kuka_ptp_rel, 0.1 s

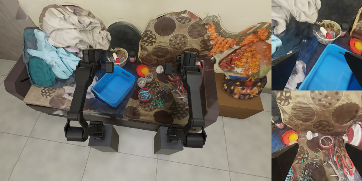R joints -1 70 74 -46 -1 1, 347 -234 286, 75 0 -66, -2 -100 -2, 86. L joints -1 71 73 -44 0 1, 354 226 282, 75 0 -66, -2 -100 -2, 86. Camera -174 -15 966, 47 3 -88, 4 -100 -1

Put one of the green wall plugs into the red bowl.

R: PTP_REL {A1 0.89, A2 0.61, A3 0.66, A4 -1.76, A5 0.91, A6 0.95}
R: GRIP(47.0)
